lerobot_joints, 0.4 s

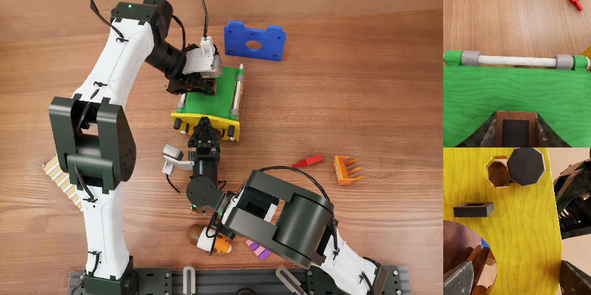R joints 62 132 49 82 62 -90, 341 69 97, 100 0 0, 0 -1 100, 64. L joints -10 135 119 -76 43 91, 429 57 131, -11 -66 -74, -99 17 0, 26. Camera 50 10 786, 33 3 -94, -1 -100 -4
{"right_j1.pos": 61.9, "right_j2.pos": 132.4, "right_j3.pos": 49.1, "right_j4.pos": 82.1, "right_j5.pos": 61.7, "right_j6.pos": -90.0, "right_grip.pos": 70, "left_j1.pos": -10.1, "left_j2.pos": 134.5, "left_j3.pos": 119.3, "left_j4.pos": -75.6, "left_j5.pos": 43.5, "left_j6.pos": 90.6, "left_grip.pos": 28}

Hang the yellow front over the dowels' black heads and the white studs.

{"right_j1.pos": 68.1, "right_j2.pos": 119.0, "right_j3.pos": 41.5, "right_j4.pos": 74.9, "right_j5.pos": 66.4, "right_j6.pos": -89.3, "right_grip.pos": 71, "left_j1.pos": -10.1, "left_j2.pos": 134.5, "left_j3.pos": 119.3, "left_j4.pos": -75.6, "left_j5.pos": 43.5, "left_j6.pos": 90.6, "left_grip.pos": 0}
